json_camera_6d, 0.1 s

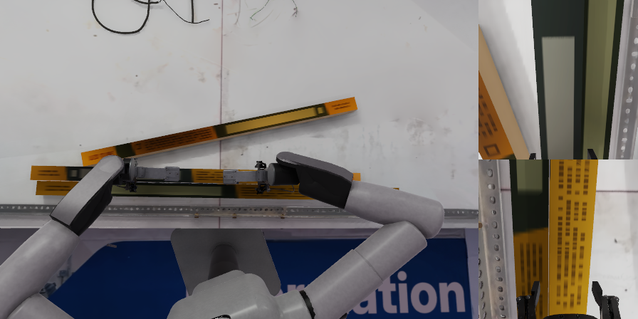R 65 63 1018, -18 10 98, 1 -99 10, 69. L -354 53 996, -18 10 98, -2 99 -10, 70. Camera 1085, 6 -12 -99
{"right": {"position": [0.065, 0.063, 1.018], "rotation": [-0.983, -0.032, -0.179, 0.013, -0.995, 0.103], "gripper": 0.069}, "left": {"position": [-0.354, 0.053, 0.996], "rotation": [0.983, 0.036, 0.179, -0.018, 0.995, -0.101], "gripper": 0.070}}

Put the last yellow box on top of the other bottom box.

{"right": {"position": [0.068, 0.041, 0.983], "rotation": [-0.982, -0.010, -0.190, 0.000, -0.999, 0.052], "gripper": 0.070}, "left": {"position": [-0.350, 0.043, 0.965], "rotation": [0.985, 0.025, 0.172, -0.009, 0.996, -0.092], "gripper": 0.070}}
